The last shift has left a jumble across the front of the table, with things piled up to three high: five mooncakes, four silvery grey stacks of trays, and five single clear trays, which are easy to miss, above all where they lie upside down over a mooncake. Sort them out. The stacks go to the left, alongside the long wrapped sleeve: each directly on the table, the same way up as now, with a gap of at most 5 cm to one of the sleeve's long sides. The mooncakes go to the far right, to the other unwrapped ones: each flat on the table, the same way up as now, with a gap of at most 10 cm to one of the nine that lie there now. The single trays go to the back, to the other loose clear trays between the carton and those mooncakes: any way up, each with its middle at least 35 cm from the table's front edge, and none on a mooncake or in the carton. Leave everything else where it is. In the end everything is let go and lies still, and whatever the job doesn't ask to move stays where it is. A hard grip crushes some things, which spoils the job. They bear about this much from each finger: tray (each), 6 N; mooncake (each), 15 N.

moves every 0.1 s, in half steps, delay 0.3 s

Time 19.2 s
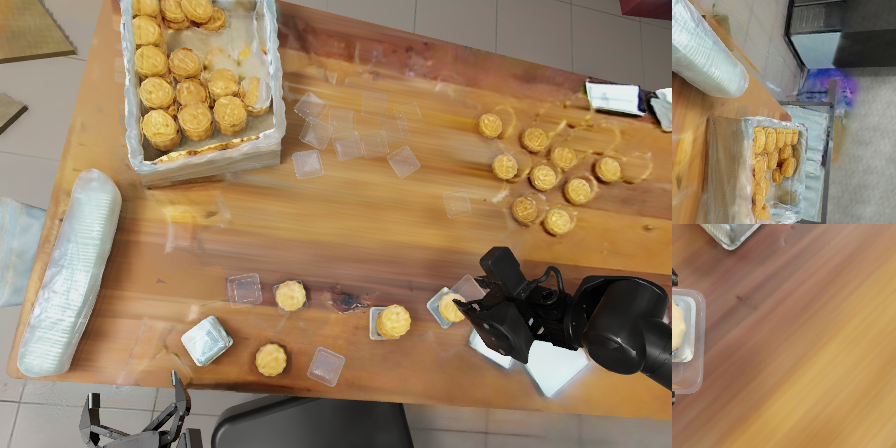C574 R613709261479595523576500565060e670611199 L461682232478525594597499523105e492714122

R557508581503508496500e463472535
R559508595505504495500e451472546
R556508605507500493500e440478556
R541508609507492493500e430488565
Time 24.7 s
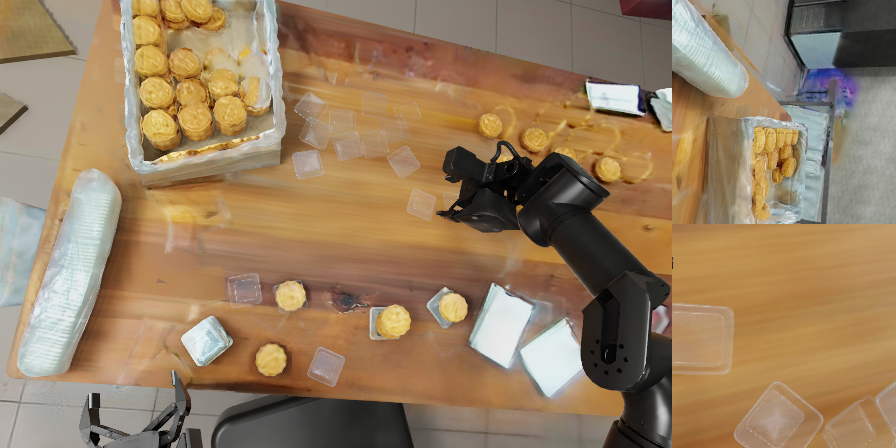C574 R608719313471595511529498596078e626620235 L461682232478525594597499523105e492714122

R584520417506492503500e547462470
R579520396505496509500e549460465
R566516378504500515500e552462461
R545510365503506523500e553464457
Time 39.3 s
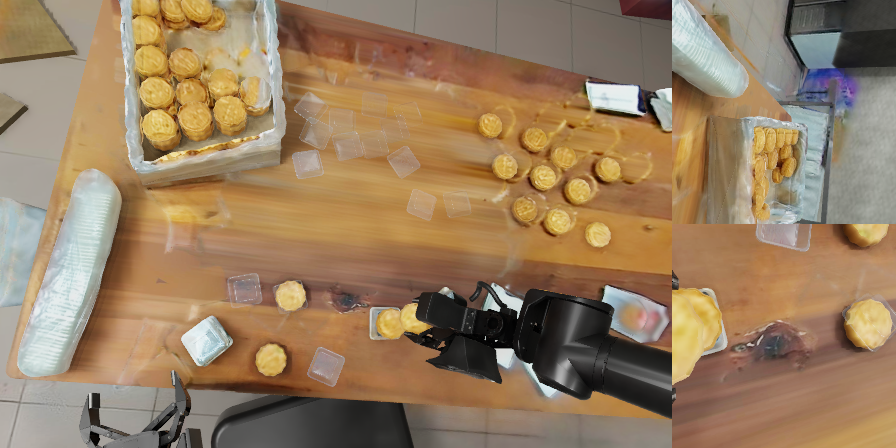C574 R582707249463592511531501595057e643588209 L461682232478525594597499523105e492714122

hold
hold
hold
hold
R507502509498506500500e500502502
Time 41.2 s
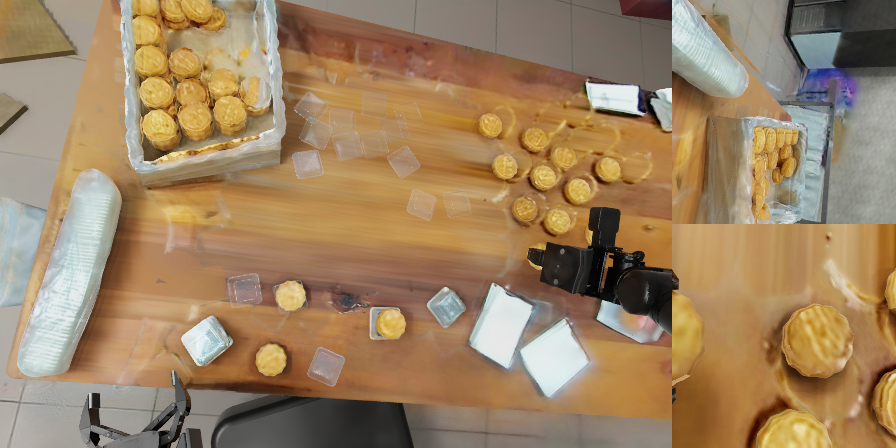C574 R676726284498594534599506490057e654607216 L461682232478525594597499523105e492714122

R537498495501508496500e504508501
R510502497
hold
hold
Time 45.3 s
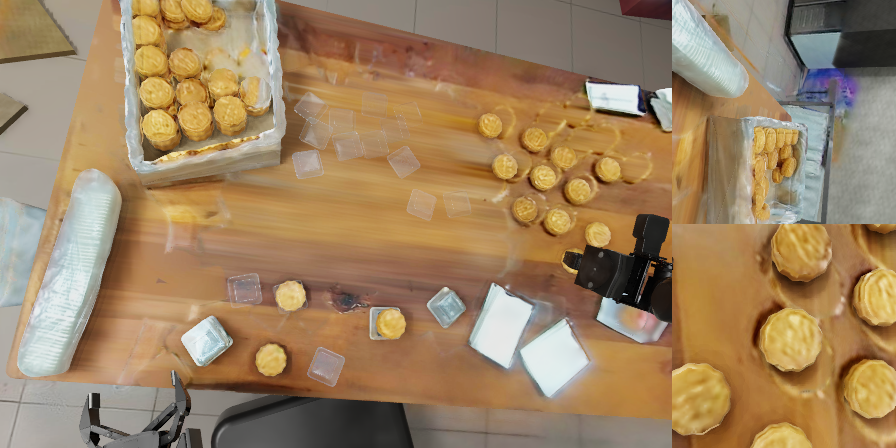C574 R683717281504594534599501486077e650600214 L461682232478525594597499523105e492714122

R202480411492398499500e422450495
R236480380495398495500e422452491
R287484363497404493500e429458488
R337488364497416493500e439466485
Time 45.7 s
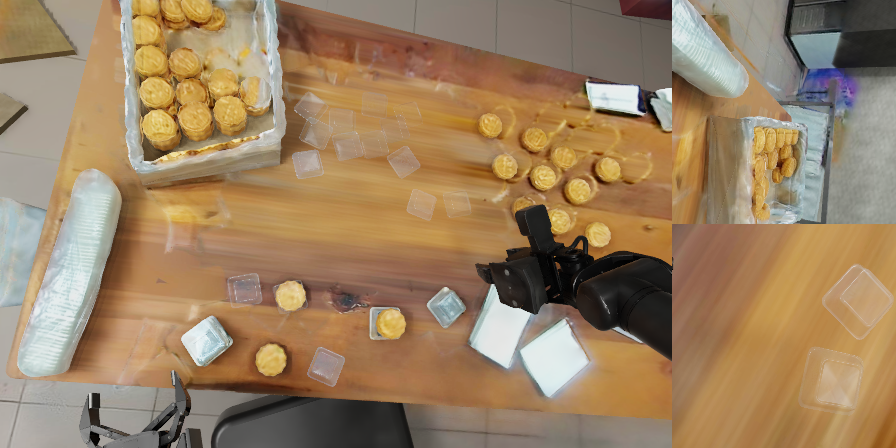C574 R625715276485596523588502548077e637591215 L461682232478525594597499523105e492714122

R391492386499436494500e453476487
R440496427501460496500e471486492
R476498468500484498500e486494496
R495498495
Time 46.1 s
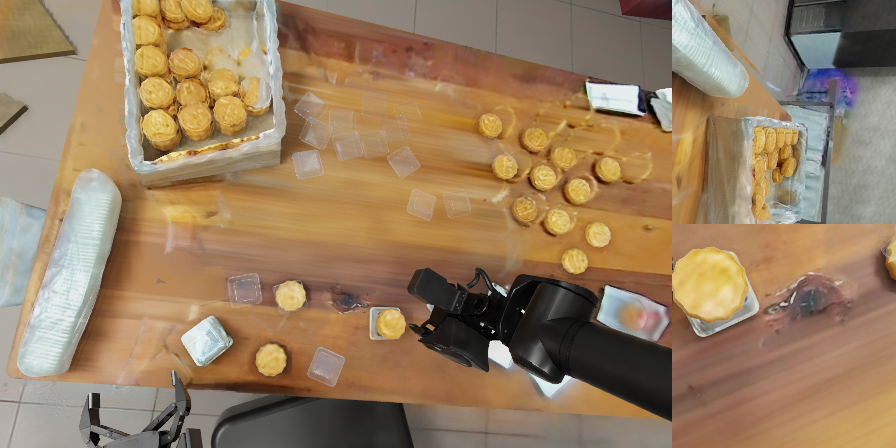C574 R586712250480598509543500590077e624583213 L461682232478525594597499523105e492714122

R498498502
hold
hold
hold
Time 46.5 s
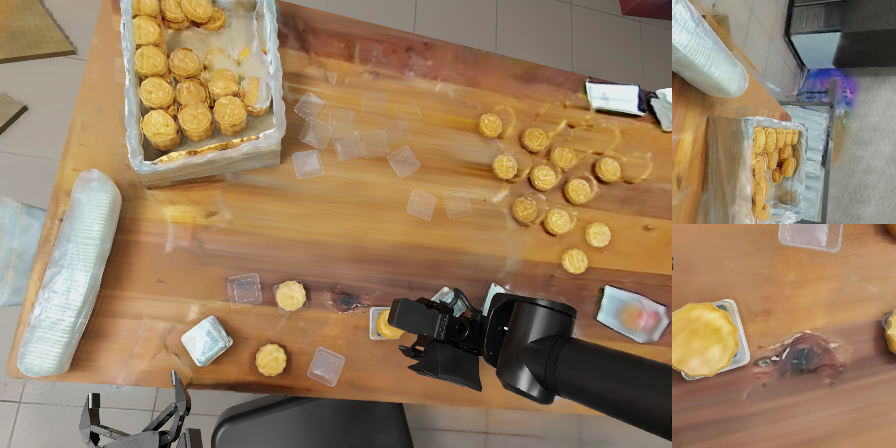C574 R581712244480598507532500595077e620582213 L461682232478525594597499523105e492714122

hold
R493530503
R487558504
R490554497
R491556495
R488564500
R490564497496500499495
R495552495496500499495
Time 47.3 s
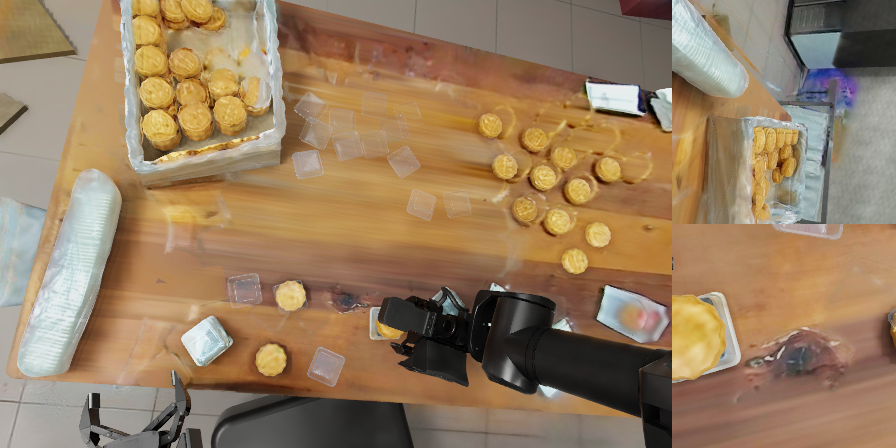C574 R579720245480598508532499595077e618588219 L461682232478525594597499523105e492714122

R496528497498498500491
R501512496498498500491
R498504498500500500491
R500502498500500500491
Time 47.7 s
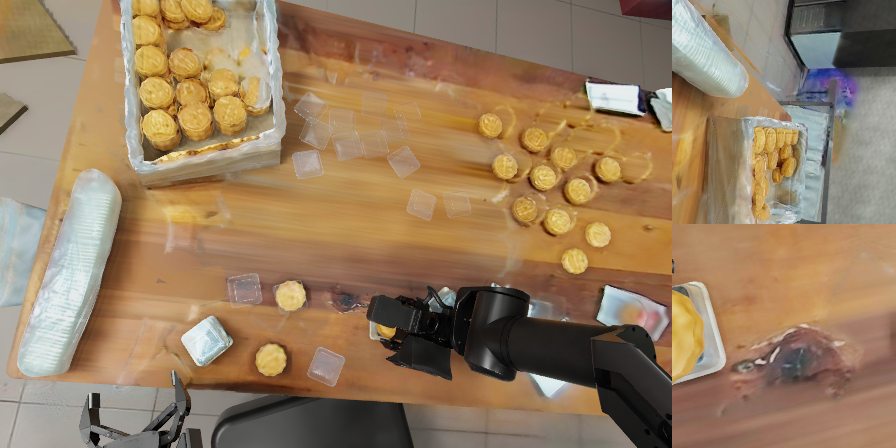C574 R577730246480598507532500595073e615595225 L461682232478525594597499523105e492714122

R501502496500500500491
R501502496500500500491
R501502496498500500491
R500502498498500500491
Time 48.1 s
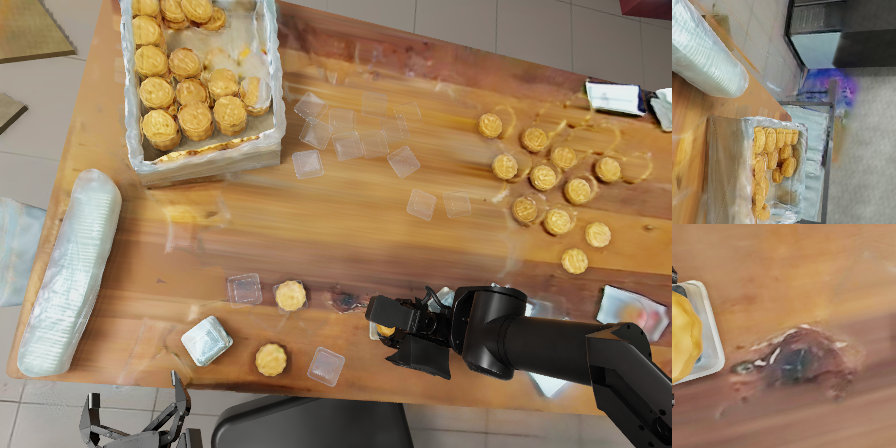C574 R577730246480598507532499595061e614596226 L461682232478525594597499523105e492714122

R500502498500500500491
R500502498500500500495
R500500498500500500495
R502480500500500500495
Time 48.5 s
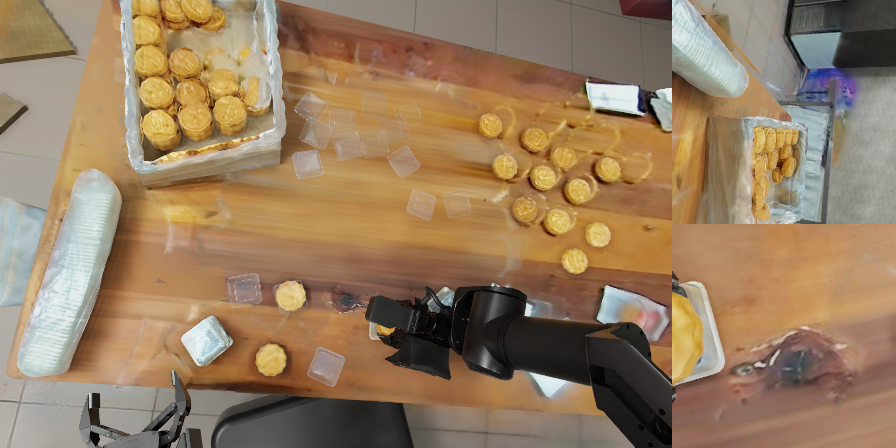C574 R577731246480598507531500595056e614596226 L461682232478525594597499523105e492714122

R502460500500500500506
R507438509
R512424514
R523422519
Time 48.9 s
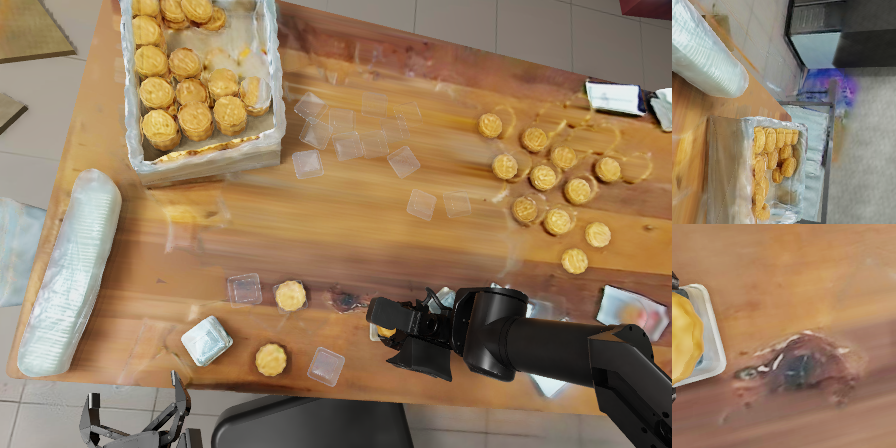C574 R577729245481598506531501595056e615594224 L461682232478525594597499523105e492714122

R531426525
R522456519
R506482513
R499494504
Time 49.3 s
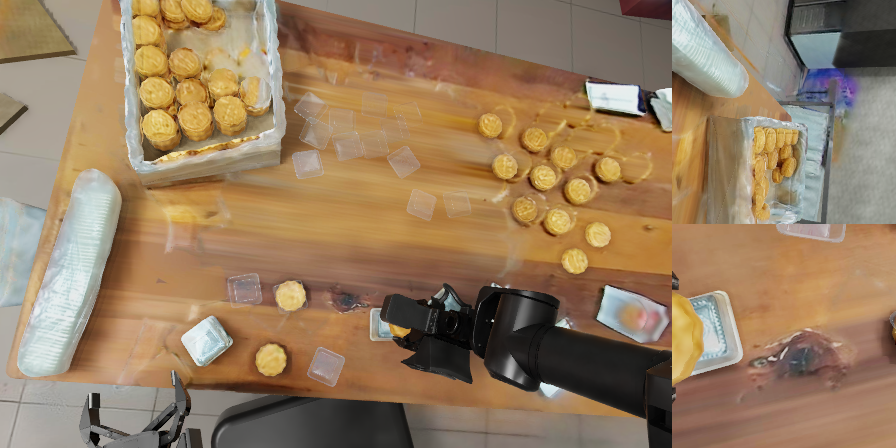C574 R581716246481598505531501595056e619586217 L461682232478525594597499523105e492714122

R499496504
R499496504
hold
hold
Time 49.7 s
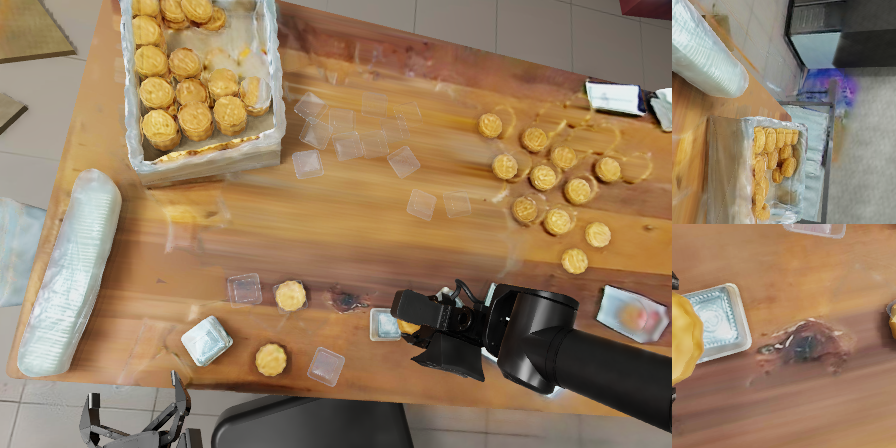C574 R583712247481598506531500595056e621583213 L461682232478525594597499523105e492714122

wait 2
R505502509498504502500e503504505
R524510534495514503500e510514514
R553522568495528507500e519528525
R592536594493540509500e529542534
R636546606493548507500e537554540
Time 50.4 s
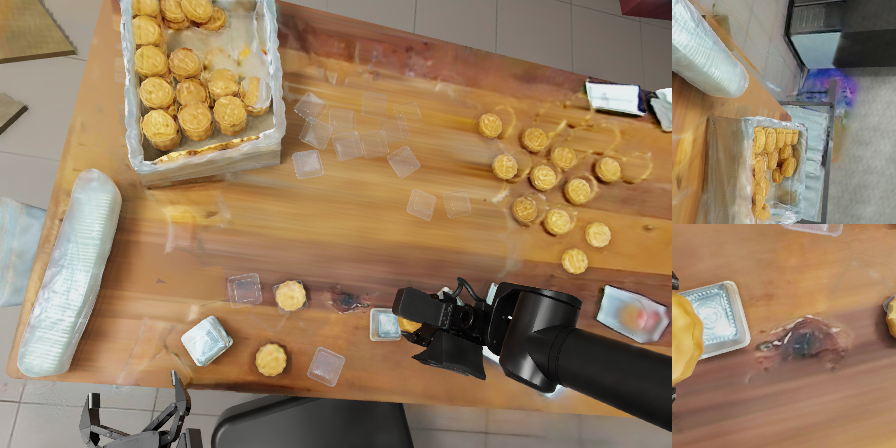C574 R584712249479598506533501594056e622584214 L461682232478525594597499523105e492714122

R680550610495552503500e541562538
R718550600496552499500e546566535
R745546579499548494500e546570531
R753534554502540488500e545566523
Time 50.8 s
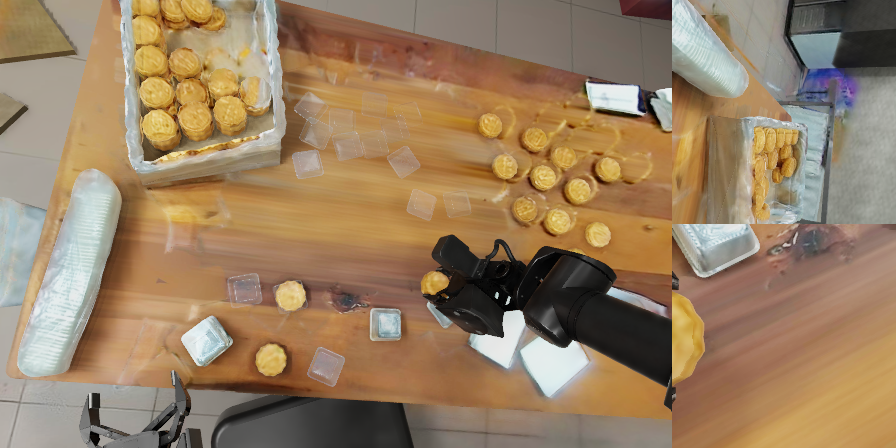C574 R603718268474596508557508581056e628592220 L461682232478525594597499523105e492714122

R740520528502530486500e542560516
R708506511502522486500e537550509
R662500499500516486500e527538506
R598498496499510490500e516524504
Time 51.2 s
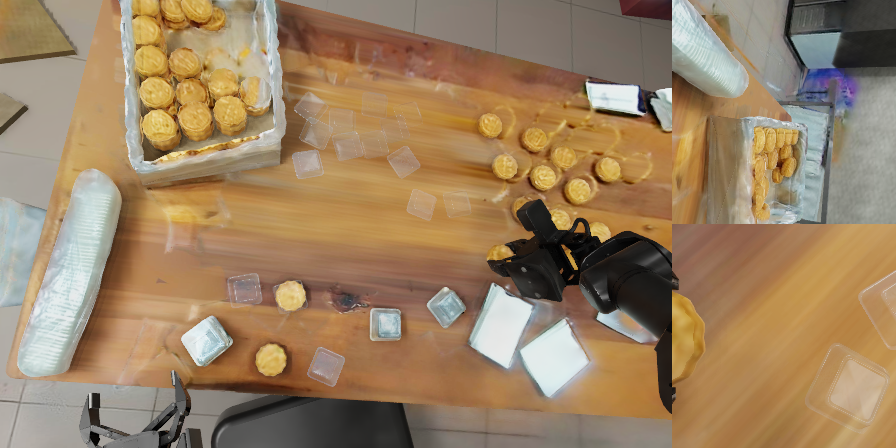C574 R648725283480597516579507561056e637604225 L461682232478525594597499523105e492714122

R541500498e506510503
R508500499
hold
hold
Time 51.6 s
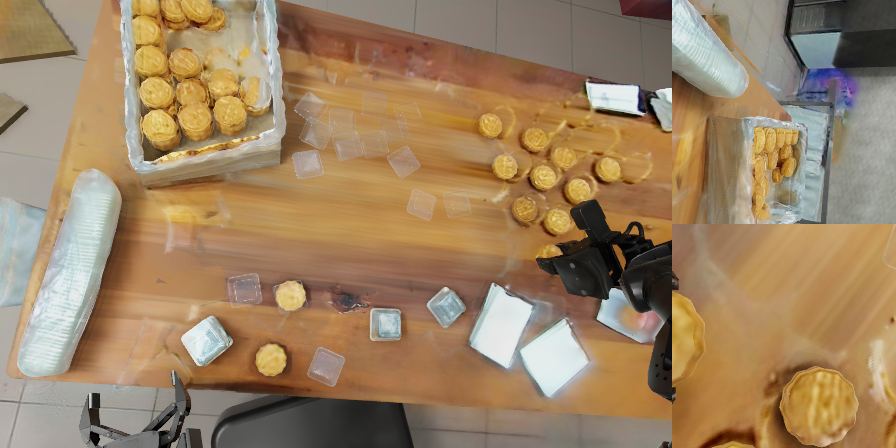C574 R675725283489598518585500552056e642611226 L461682232478525594597499523105e492714122

hold
R512520504
R525538510
R523546505
R516546504
R506538503
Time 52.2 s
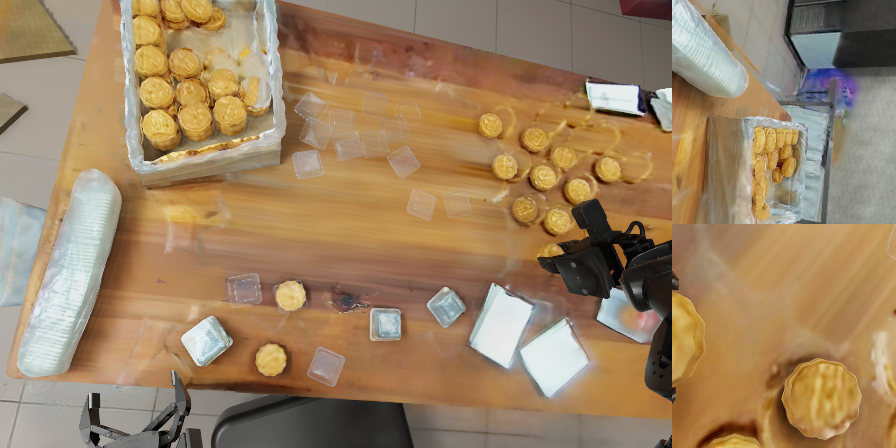C574 R677727284489598518585500552056e643613226 L461682232478525594597499523105e492714122

R502532500
R502522500
R500516500
R500508500500500500514
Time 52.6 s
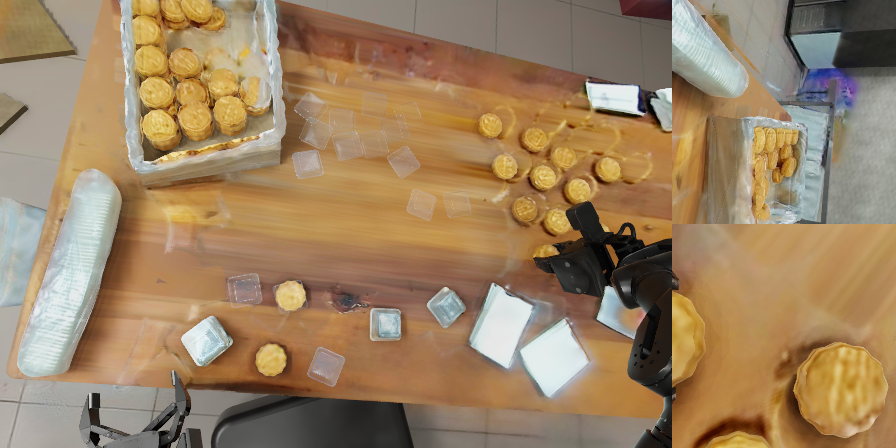C574 R680734284489598518585500552056e645621228 L461682232478525594597499523105e492714122

R500504500500500500511
R502502502502500500507
hold
hold
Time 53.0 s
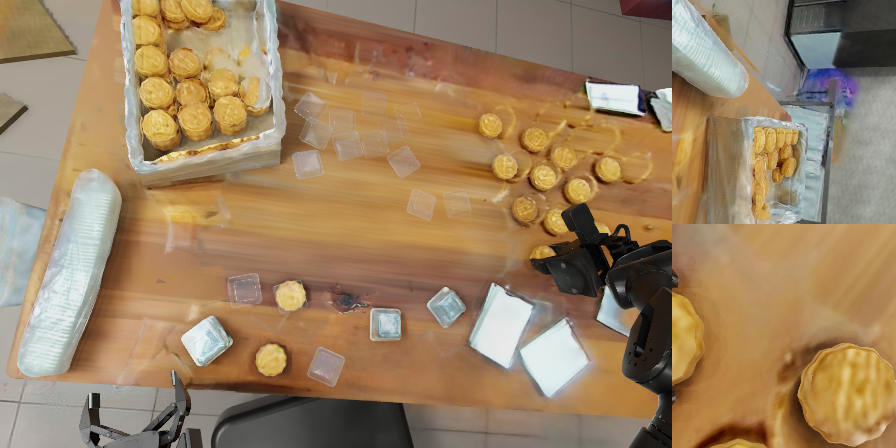C574 R680737284489598517585500552062e646623228 L461682232478525594597499523105e492714122

hold
R501480496
R503458494
R505432497
R505420497
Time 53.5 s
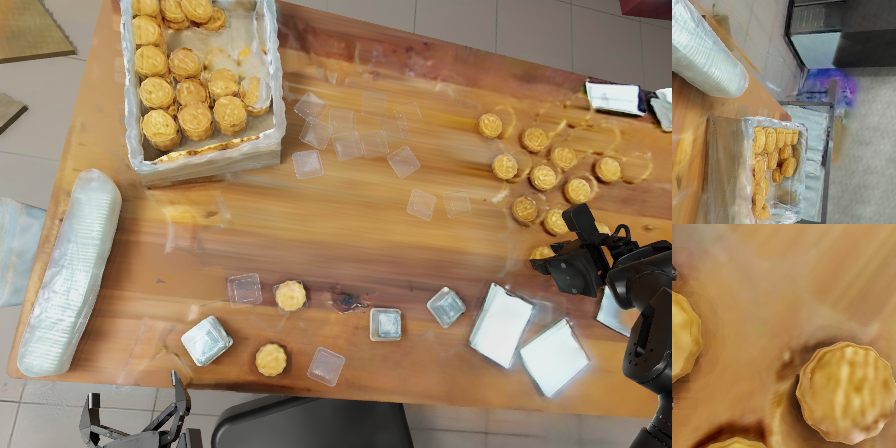C574 R680737284489598518585500552066e646622228 L461682232478525594597499523105e492714122

R507414495500500500511
R507414493500500500511
R504446499502500498508
R502480500
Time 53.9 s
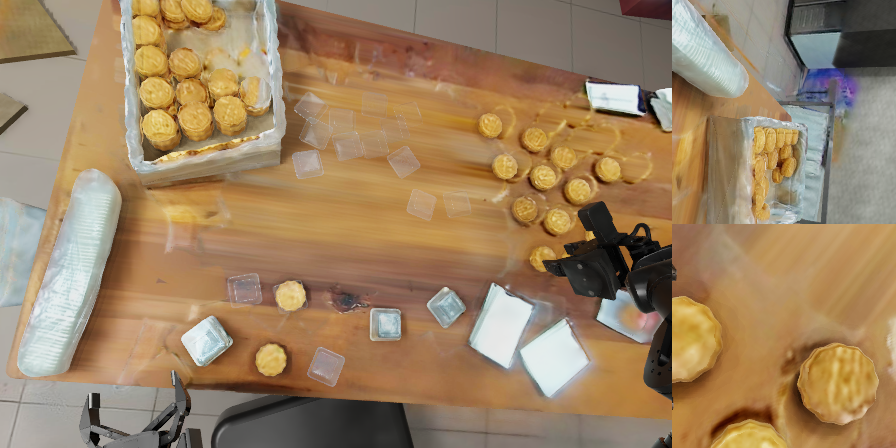C574 R681725282489598517585501552068e645614226 L461682232478525594597499523105e492714122

hold
hold
hold
hold
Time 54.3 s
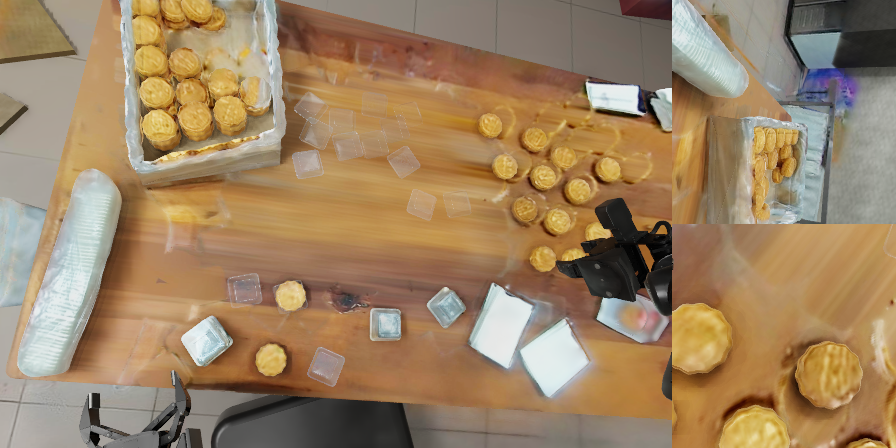C574 R682716282489598518585500552077e643607223 L461682232478525594597499523105e492714122

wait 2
R489502505e498500502
R460512512503498505500e492498503
R412524524505496509500e485494506
R367534528507494509500e475492509
R323538525508490513500e466488509
R286538514506488515500e460486511
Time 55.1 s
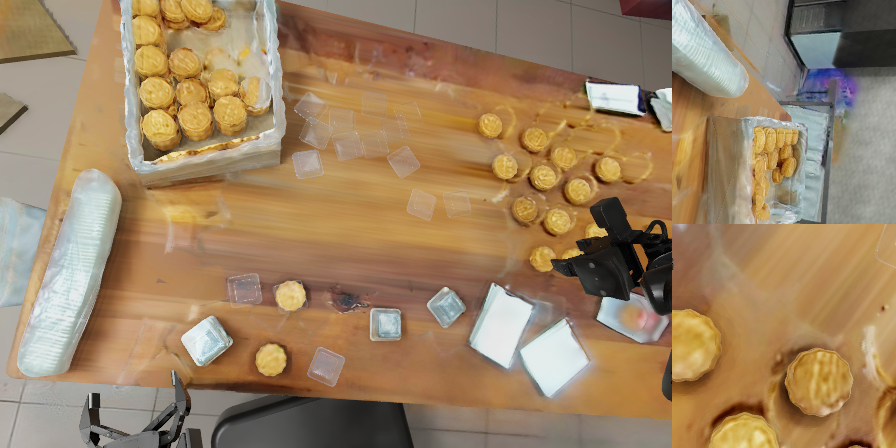C574 R677718283488597519585500553077e642606224 L461682232478525594597499523105e492714122

R258534496504486515500e454484510
R236526471502482514500e448482509
R230516438500478512500e447480507
R235504404499474510500e443478504
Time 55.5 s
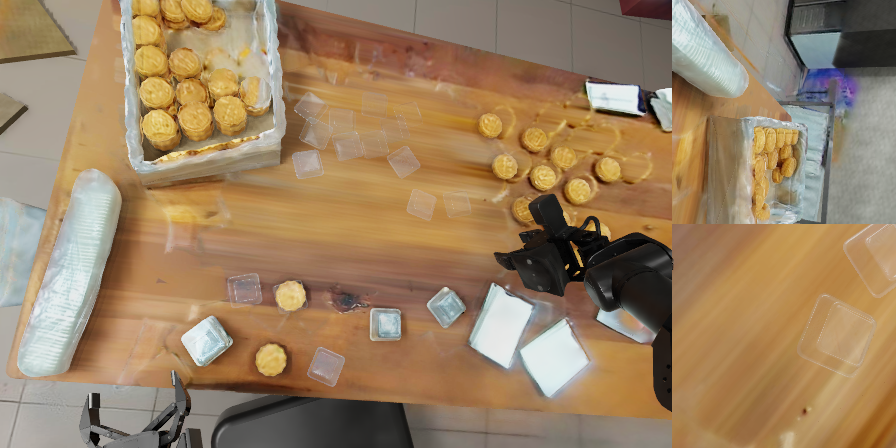C574 R642725288481595524582502557077e636604226 L461682232478525594597499523105e492714122

R251494374497470508500e443478502
R277486351497468504500e444480498
R311478336498466500500e446480496
R348472329499466496500e450480493
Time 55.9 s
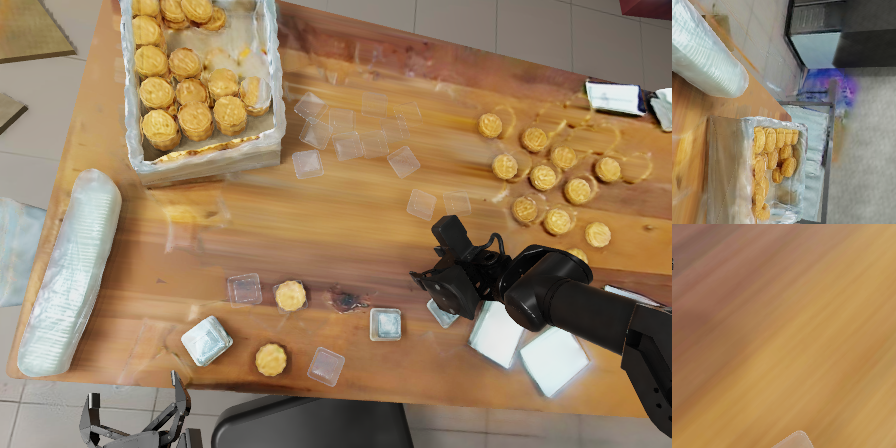C574 R592728275472594522573505568077e625600227 L461682232478525594597499523105e492714122

R386472336499468494500e455482492
R418472351501470494500e461486492
R447476375501472496500e469488492
R467482406501478496500e477492495
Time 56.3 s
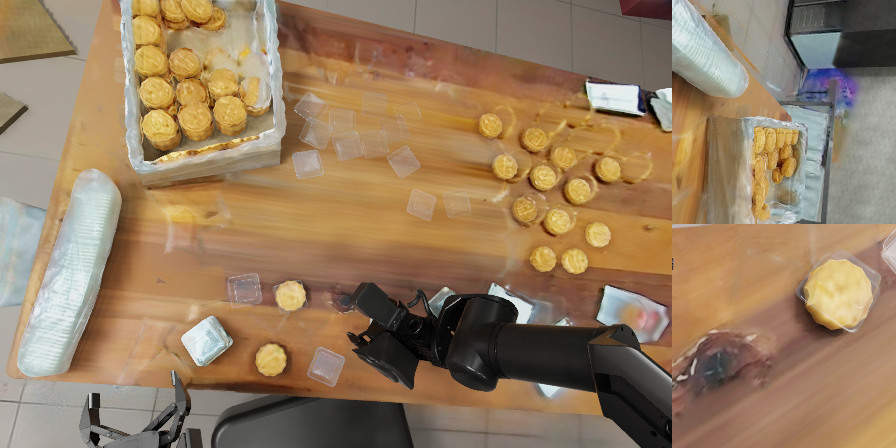C574 R558724244471594517557503582077e615596226 L461682232478525594597499523105e492714122

R484490445502488498500e486496496
R491496477e494498499
R499500492
hold
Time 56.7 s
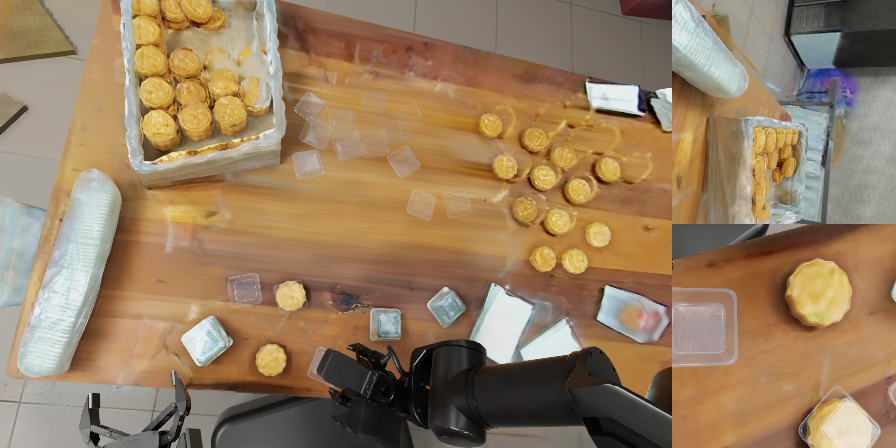C574 R548720223472595514543500590077e609594225 L461682232478525594597499523105e492714122

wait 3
R493528505500498500500
R486558510500496500500
R493554505
R495554503e490556531
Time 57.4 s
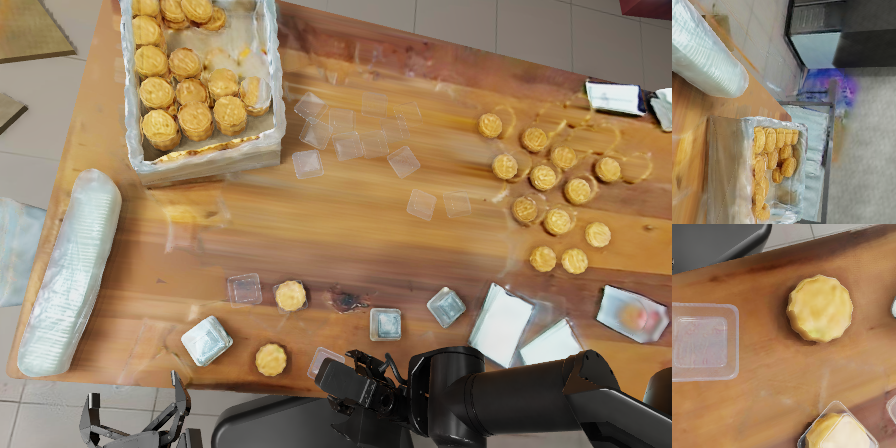C574 R547720221471595514541500591077e608595225 L461682232478525594597499523105e492714122

R487562506e489568535
R486560502496500499495
R490548499496500499495
R494526501498500500495
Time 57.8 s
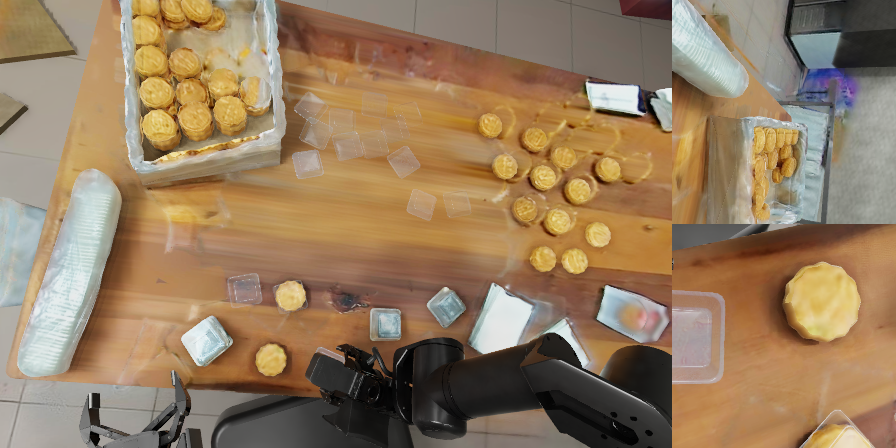C574 R545731223471595514540499592077e603603230 L461682232478525594597499523105e492714122

R498512498498500500495e507518507
R500504498500500500495e511510506
R500502500500500500495
R500500500498500500495
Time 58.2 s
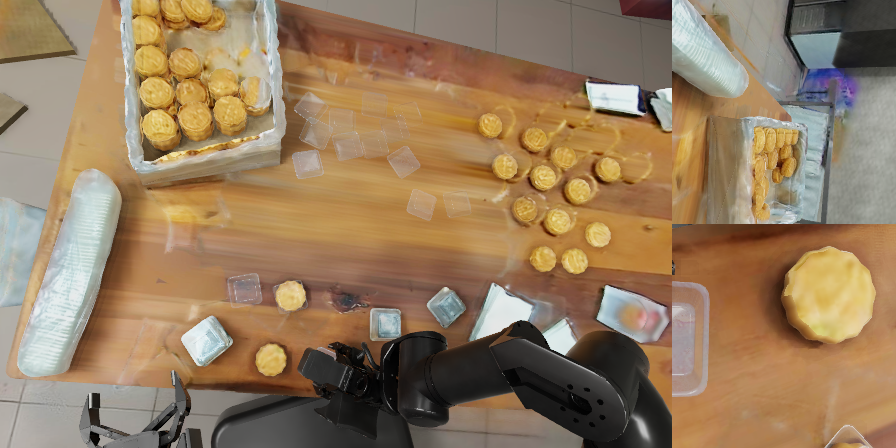C574 R543738224471595513539500592072e601611233 L461682232478525594597499523105e492714122

R500500500498500500495
R500500502500500500495
R500500500500500500495
R500500500500500500495
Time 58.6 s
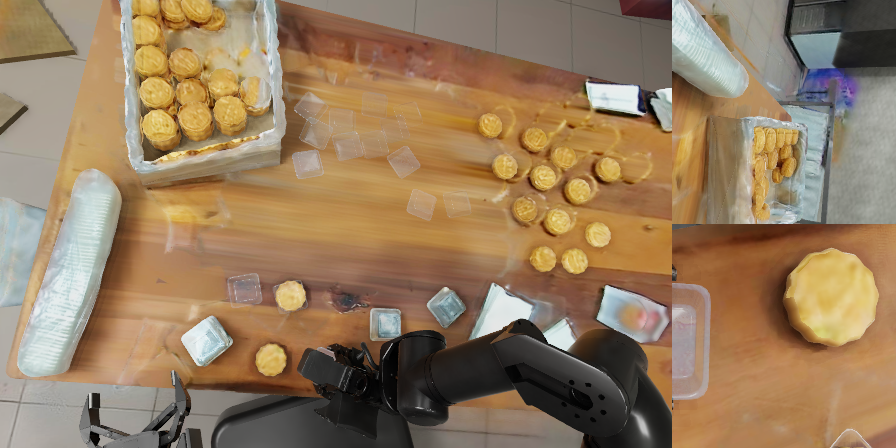C574 R543738223471595512539500592065e602612234 L461682232478525594597499523105e492714122

R500500500500500500495
R500500500500500500495
R500480500500500500508
R502460502
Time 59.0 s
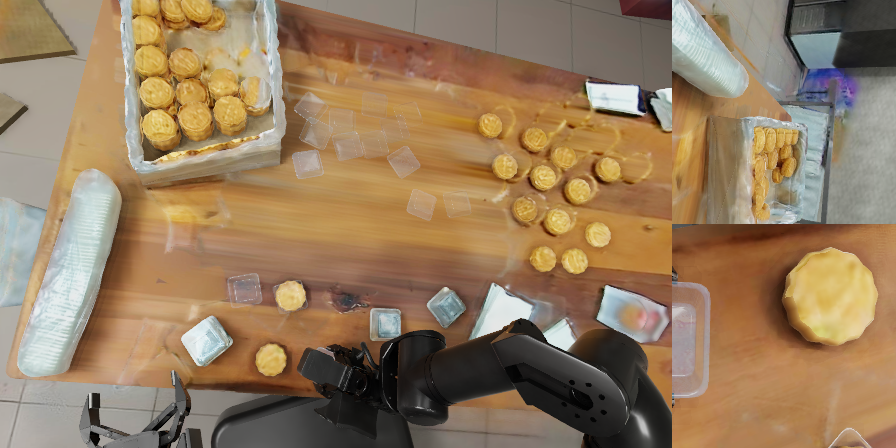C574 R543738223471595512539500592063e602612234 L461682232478525594597499523105e492714122

R501438510
R503426519e544448478
R506424531e548448474
R507428537
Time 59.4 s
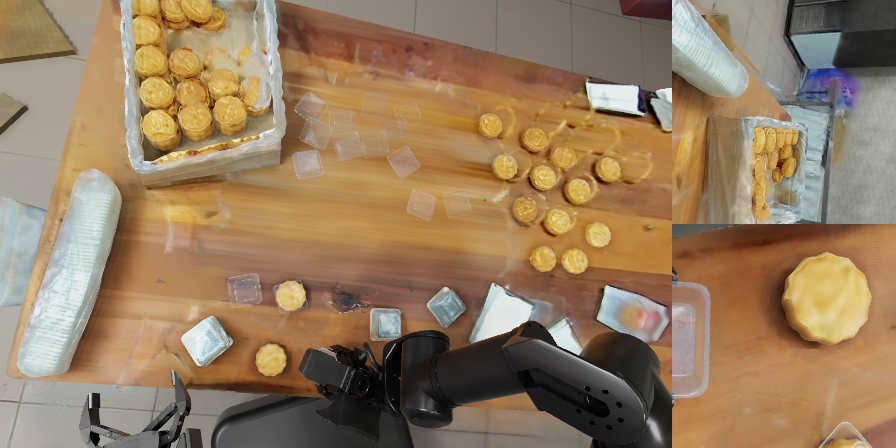C574 R544734223472595511539501592063e604608232 L461682232478525594597499523105e492714122

R504456527
R500482514
hold
hold
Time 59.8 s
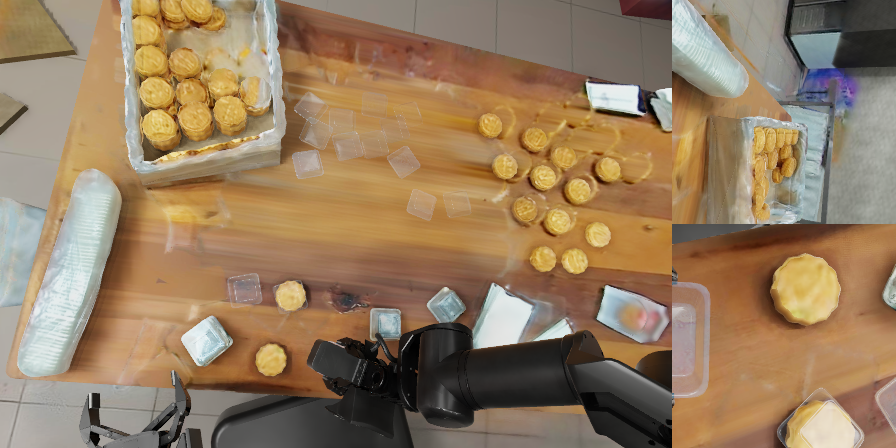C574 R545721228472595511539501592063e612599228 L461682232478525594597499523105e492714122

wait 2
R501502506500502500500e498502502
R502506527500508498500e497506504
R504512555501514496500e495512507
R511520582499520496500e494518511
R518526602499526496500e494524515
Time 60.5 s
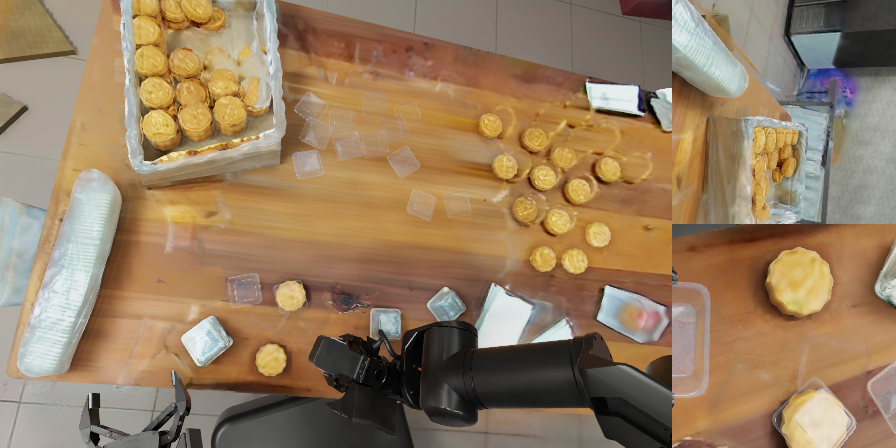C574 R545720230472595512540500591063e612598227 L461682232478525594597499523105e492714122

R528528619499532496500e494528515
R536528628499534496500e492532517
R547526640501536494500e492534517
R555522641501538496500e492536517
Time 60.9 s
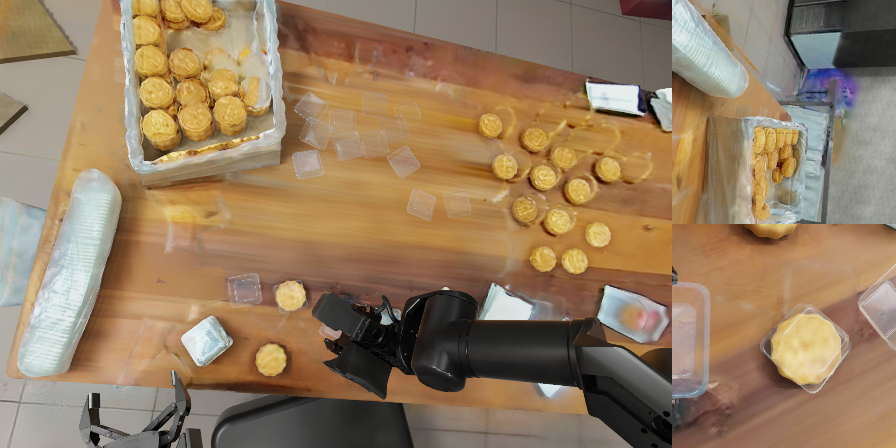C574 R548723247476596515554500584063e612601229 L461682232478525594597499523105e492714122

R559518638500538498500e494538517
R566512635502536498500e494538517
R565506624504534501500e494538515
R565500612504532501500e494536513
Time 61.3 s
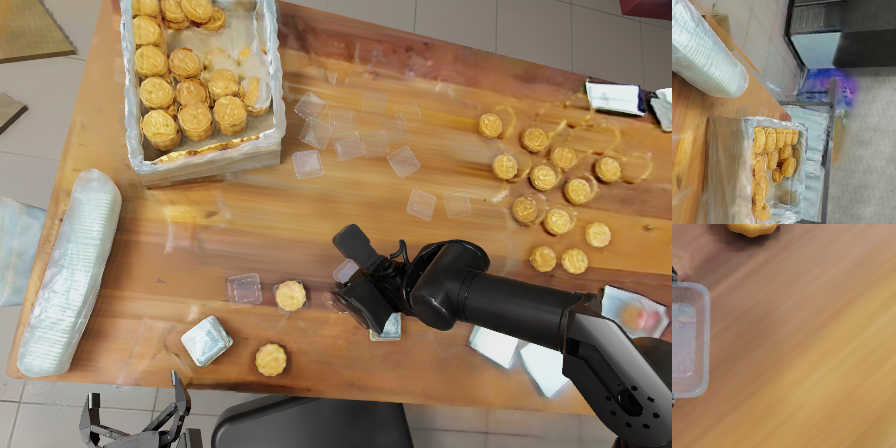C574 R557727274483597519574500567063e611608233 L461682232478525594597499523105e492714122

R561498599504528501500e494534511
R553494584506522501500e495530509
R543494567506518503500e497524508
R532494547504512503500e497520506
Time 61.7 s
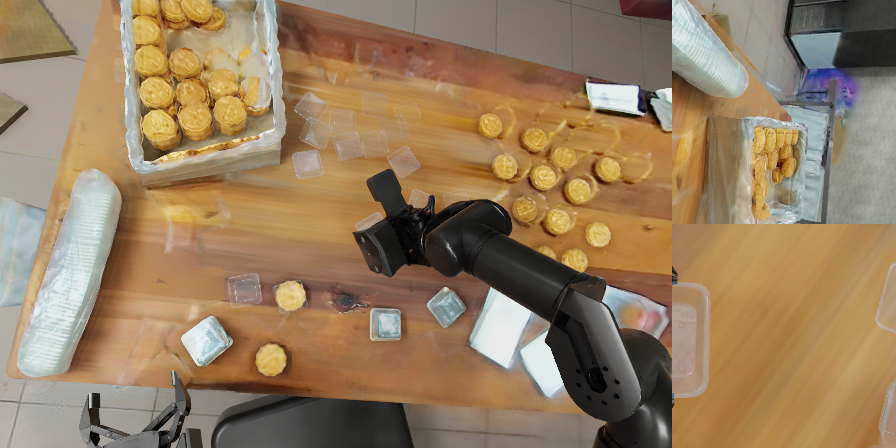C574 R569727298487596524588500548063e610614235 L461682232478525594597499523105e492714122

R520498529502506500500e495514503
R507502511e496508501
R502504502
R500504498
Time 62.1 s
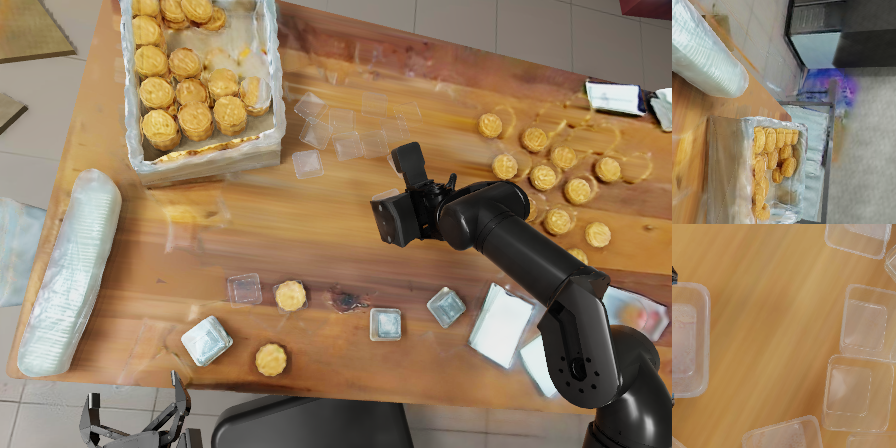C574 R577725310488595529593500538063e610618236 L461682232478525594597499523105e492714122

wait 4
R505520511
R509538523
R511548520
R510548512
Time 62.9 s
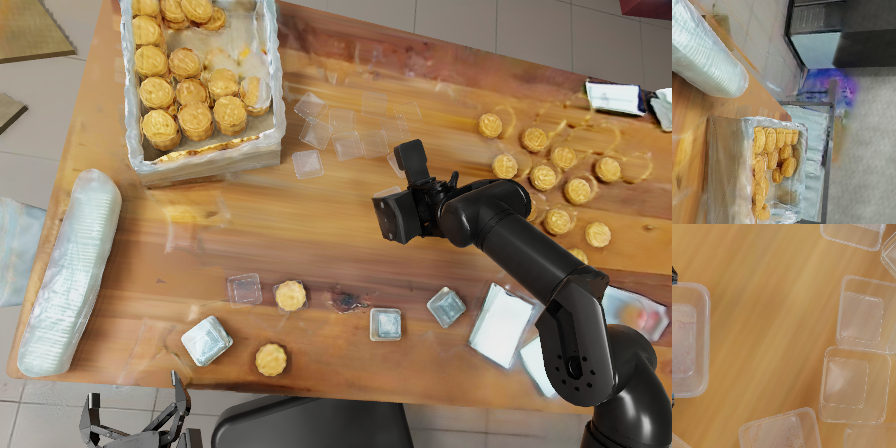C574 R578725311488595529593501537063e609620237 L461682232478525594597499523105e492714122

R505538505
R502532502
R500522502
R500516500
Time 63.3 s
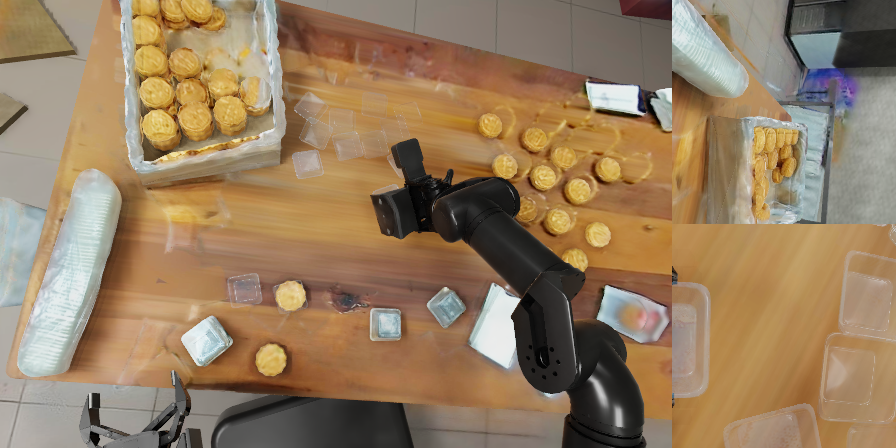C574 R579733315488595529593500537063e607627238 L461682232478525594597499523105e492714122

R498508500500500500514
R498502500500500500511
R498498502500500500507
hold
